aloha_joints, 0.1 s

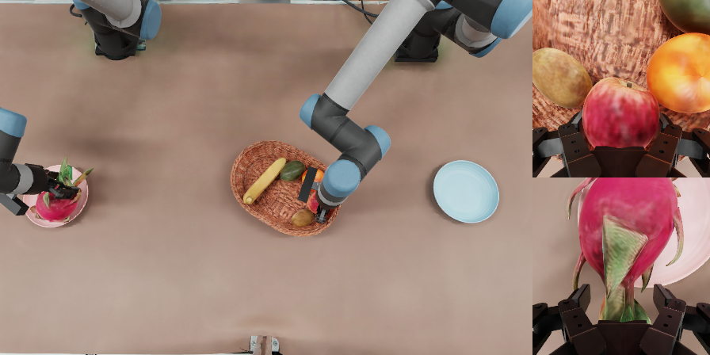R joints -200 -65 98 -108 -86 14, 561 -568 100, -22 14 -97, -56 -83 0, 70. L joints -221 -52 89 -127 -90 68, 595 189 54, -1 0 -100, -95 32 1, 67. Camera 824 33 1084, -29 -1 -96, -3 100 -1
[-3.851, -0.913, 1.557, -2.208, -1.573, 1.184, 0.79, -3.484, -1.139, 1.709, -1.883, -1.507, 0.241, 0.82]

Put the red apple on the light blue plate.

[-3.851, -0.913, 1.556, -2.205, -1.573, 1.183, 0.31, -3.483, -1.139, 1.704, -1.878, -1.507, 0.242, 0.83]
